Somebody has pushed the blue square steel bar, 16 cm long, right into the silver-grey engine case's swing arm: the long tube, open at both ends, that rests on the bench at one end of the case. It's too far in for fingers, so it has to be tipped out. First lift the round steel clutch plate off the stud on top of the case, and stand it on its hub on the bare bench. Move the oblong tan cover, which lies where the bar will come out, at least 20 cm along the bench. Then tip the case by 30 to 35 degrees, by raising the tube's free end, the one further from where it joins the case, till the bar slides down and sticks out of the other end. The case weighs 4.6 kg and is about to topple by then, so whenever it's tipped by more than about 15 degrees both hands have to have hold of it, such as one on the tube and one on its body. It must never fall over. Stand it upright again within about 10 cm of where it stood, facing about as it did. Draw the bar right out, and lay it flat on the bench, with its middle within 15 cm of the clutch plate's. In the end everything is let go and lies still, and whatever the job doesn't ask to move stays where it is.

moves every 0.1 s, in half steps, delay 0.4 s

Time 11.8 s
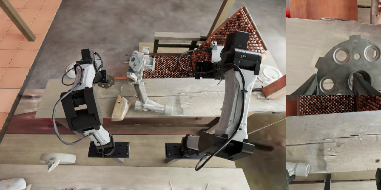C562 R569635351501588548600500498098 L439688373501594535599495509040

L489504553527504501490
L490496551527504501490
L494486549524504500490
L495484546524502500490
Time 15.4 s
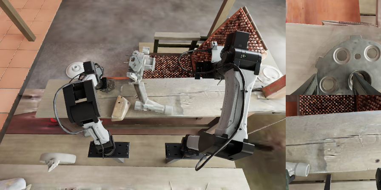C562 R569635351501588548600500498098 L437705378502589545600494507051

L500482504
L499474503
L501454497
L501434493501502502500
L507418471497506503500
L511406451495510504500
L523420430490514507540
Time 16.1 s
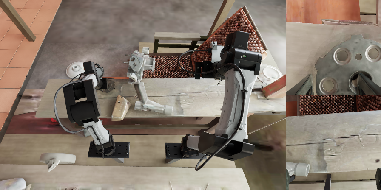C562 R569635351501588548600500498098 L437706378502590544600494507051

L531440418485518507540
L536460414481518506527
L546476407476520506506
L558484406475522507500
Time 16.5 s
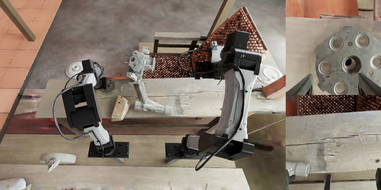C562 R569635351501588548600500498098 L438697372503591541600495504069

L565484405475522507500
L543484430483514506500
L541484431483514506500
L547486428481514506500
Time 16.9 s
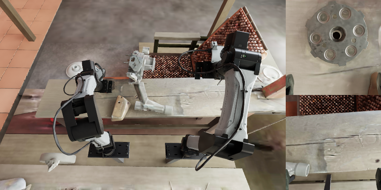C562 R569635351501588548600500498098 L446693360505595532600497493095

L558486424479518507500
L547484433484512507500
L535484441485506507500
L525486445485502507500
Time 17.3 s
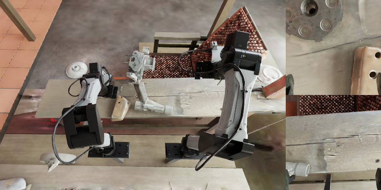C562 R569635351501588548600500498098 L454693351506597523599498483095

L525486449487504506500
L521486453489502505500
L516486458491500504500
L512486464494500505500
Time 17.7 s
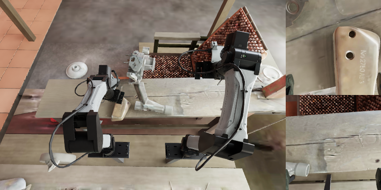C562 R569635351501588548600500498098 L460692345505598517597499477095

L507486471495498504500
L507486471495498504500
L507486471495498504500
L510486469495500504500
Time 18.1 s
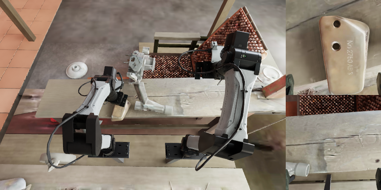C562 R569635351501588548600500498098 L464692341505599513596499473095

L508486470495500504500
L504488474
L499488478
L498488481
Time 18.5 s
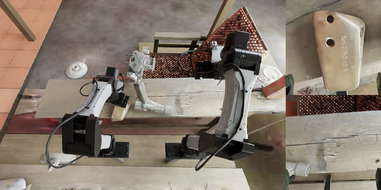C562 R569635351501588548600500498098 L465692340504599511596499472095

L499486483
L499486483
L497486484
L497486484
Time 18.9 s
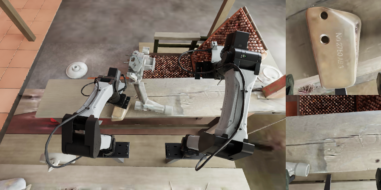C562 R569635351501588548600500498098 L466692339504599510596499472095

L497486484
L497486484
L497486484
L497486484
L496488486
L498494490
L498498496
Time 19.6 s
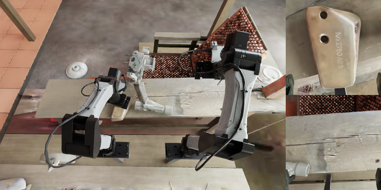C562 R569635351501588548600500498098 L466691338503599510596499472095

hold
hold
hold
L503510501
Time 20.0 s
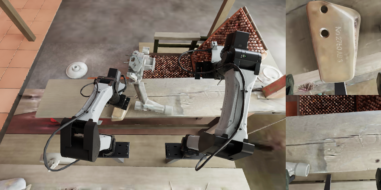C562 R569635351501588548600500498098 L466690337503600509596500473095

L502520499
L504546498
L505562502
L506552508
L506548517
L503542521508500499500
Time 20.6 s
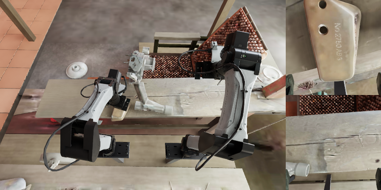C562 R569635351501588548600500498098 L466693335502600507596500473095

L503542516
L502538514
L503528516
L503524516
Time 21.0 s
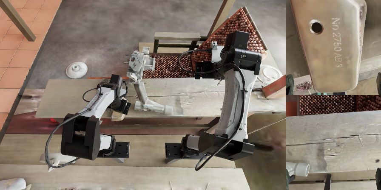C562 R569635351501588548600500498098 L466702334502600507596500473095

L501524513
L502524510
L501524508
L501520508
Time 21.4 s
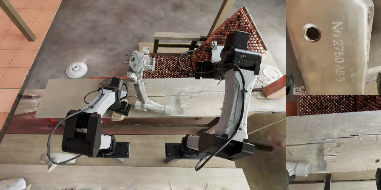C562 R569635351501588548600500498098 L466705335502600508596500473095

L501512508
L501506506
L501504506
L500504504
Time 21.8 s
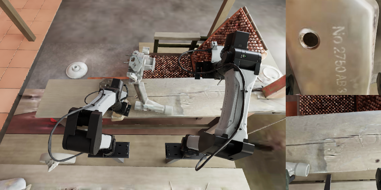C562 R569635351501588548600500498098 L466708335502600509596500473095

L500504504500500500460
L500504504500500500460
L502504504500500500460
L502504504499500498460
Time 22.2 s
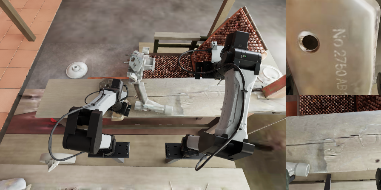C562 R569635351501588548600500498098 L466708335502600509596500473095

L502504504499500498460
L502504504500500500460
L502504504
L502504504
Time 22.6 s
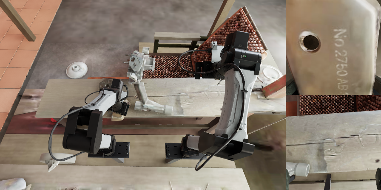C562 R569635351501588548600500498098 L466708335502600509596500473074

L502504504
L502504504
L502504504
L500504504
L500504504
L500502504
L500494504
L497486503
L485466507
L475446509
L451436518502498499490
L433436521504496498490
L439450516
L438466513504502498490
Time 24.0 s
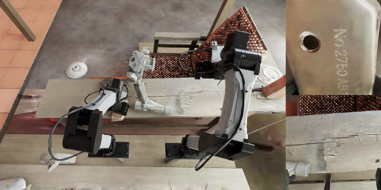C562 R569635351501588548600500498098 L465707335502600507596500473074

L434476514503504497490
L418480522503500497490
L440482523505504498490
L443486525505506498490
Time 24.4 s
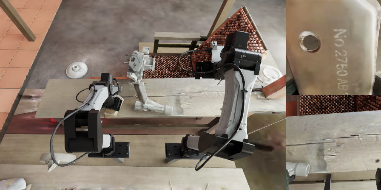C562 R569635351501588548600500498098 L453701338501600508598501480074

L437486526507506497490
L419486534507500497490
L434484530508502499490
L437484531508504499490
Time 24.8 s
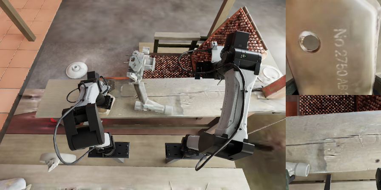C562 R569635351501588548600500498098 L444700339500600506598501483074

L433484530508502499490
L416486533508498499490
L433486526508500499490
L435486525508502499490
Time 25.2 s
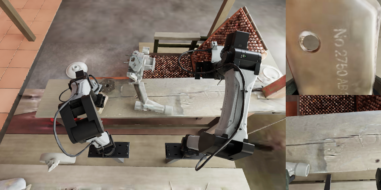C562 R569635351501588548600500498098 L433701342500600506599500486074

L431486527508502499490
L415488532508498499490
L438488523506500499490
L447494519506502499490
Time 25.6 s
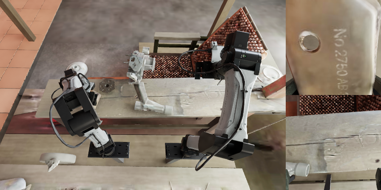C562 R569635351501588548600500498098 L420701345500600506599500490074

L455498516506502499490
L449502519506500499490
L455498518508500499490
L466500517508502499490
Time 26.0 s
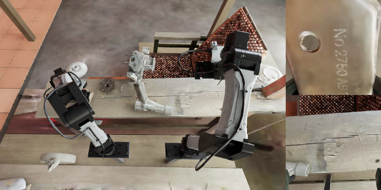C562 R569635351501588548600500498098 L411702347500600507600501493074

L472502517509504500490
L476506515509504500490
L478506514509502500490
L482498515509502500490
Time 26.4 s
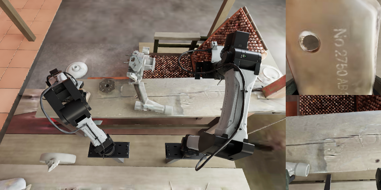C562 R569635351501588548600500498098 L405705348501600505600500494074

L486500513508502499490
L487502510508502499490
L489504509508502499490
L491504509508502499490
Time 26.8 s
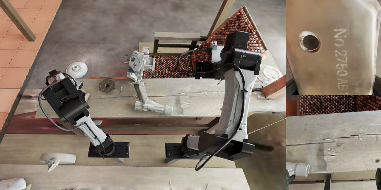C562 R569635351501588548600500498098 L404707349500600506600500494074

L494506505505502498490
L495504502
L497504499
L497504499
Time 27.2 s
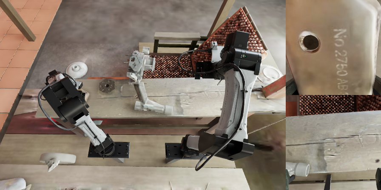C562 R569635351501588548600500498098 L403708350500600507600501494074

L497504499
L497502499
L497502497
L497502497
L497502497
L497502497
L497502497
L497502499
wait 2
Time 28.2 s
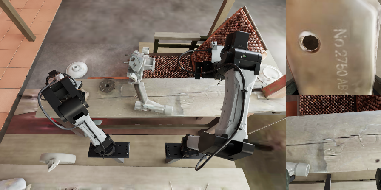C562 R569635351501588548600500498098 L403708350500600508600500493074

hold
R497504499500496500492 L499502498502500499521
R495510498499492498492 L499502498502500499521
R486524493497482499495 L500492500502500499519
R480536489497472497500 L504482498
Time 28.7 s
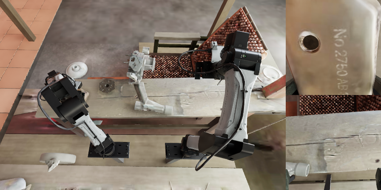C562 R569635351501588548600500498098 L402708350501600509600500493074

R471544485497460497500 L506454499
R465546485498452495500 L509426500
R461546487500450496500 L518402505506502499500
R460544489500450496500 L531388506512502501500
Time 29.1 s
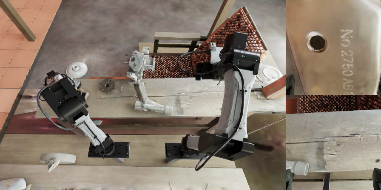C562 R569639350499589545600499503091 L401708350500600510600501493093

R465534491503456497500 L538398502511502500500
R466530493503458497500 L555408501514500498500
R468530492501458497500 L572420505518502496500
R465534491501458497500 L586424505523500496500
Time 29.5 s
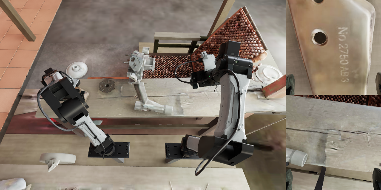C562 R565648347493591540597498523091 L402700351501599511600500493093

R466536489499458498500 L593428502524500496500
R466536487500460500500 L593434502526498495500
R466532487500460500500 L592438505525498493500
R472522491503468501500 L571454503519496494500
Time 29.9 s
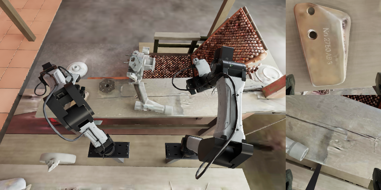C562 R561653346488592537592496540091 L409688351501598519600501491093

R471522489500468500500 L570452506521496493500
R470526487500466500500 L574452504522496495500
R467534484498464501500 L586444505526498495500
R472528486498470501500 L567450507524498496500
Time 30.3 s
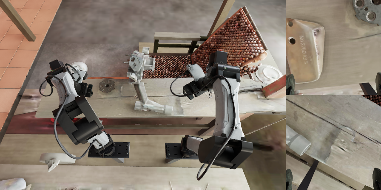C562 R558659345484593532584496555091 L422680351503595530599501489093

R472526486498470501500 L563448509524496496500
R470526487498468501500 L568452509524494496500
R468536484496464502500 L581446510528496494500
R473530484497470503500 L562450507524496496500
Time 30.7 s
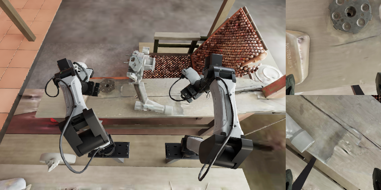C562 R556664343481594528575496566091 L433674351505592539599500488093

R473530484496470502500 L556448508527494497500
R471532485496468502500 L561450510527494497500
R466538483494464501500 L574444508529494496500
R473532484495472502500 L552448509525492497500
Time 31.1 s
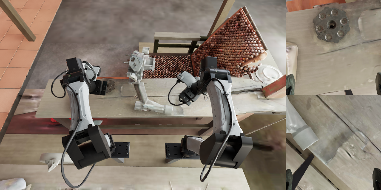C562 R553668342479595525566495575091 L444668352507588548599499486093

R474534486495470502500 L549448511527490497500
R473536484495468502500 L552450514527488497500
R469544479492464501500 L569442513531492497500
R474534481492472501500 L547448512528490498500
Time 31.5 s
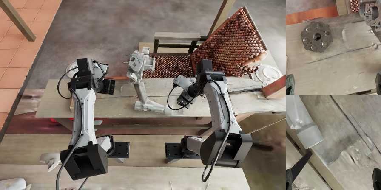C562 R550673341477595520554495584091 L456661353510582557599499484093

R474534481492472501500 L545454517527486497500
R474536481492468501500 L552462523527486497500
R472542477492466501500 L566460525527488497500
R478534479492472501500 L545464521524486496500
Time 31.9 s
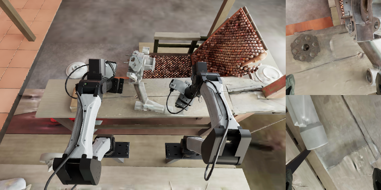C562 R548678340477596516543495590091 L466656353513577563598499480093

R481528482494476501500 L531468525522484495500
R482524484494478501500 L528472527522484495500
R483526481492480501500 L533476525520488495500
R485524481492482501500 L530476524520490495500
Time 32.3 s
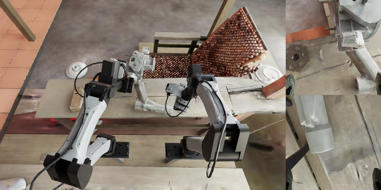C562 R545683339476596511530496595091 L477654355513572568598500480093

R486520480492486501500 L522478521517488494500
R486518480492486501500 L517478519517488494500
R489514481492490501500 L511478515515490495500
R491514480492490501500 L510480513514492496500
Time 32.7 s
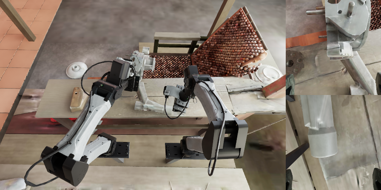C562 R543685339476597509522497598091 L482654357512569571598501482093

R491514480492490501500 L512480512514492496500
R491516480492490501500 L517482512514494496500
R490518478491490500500 L517480512513494494500
R491516480491492500500 L511478510513494494500
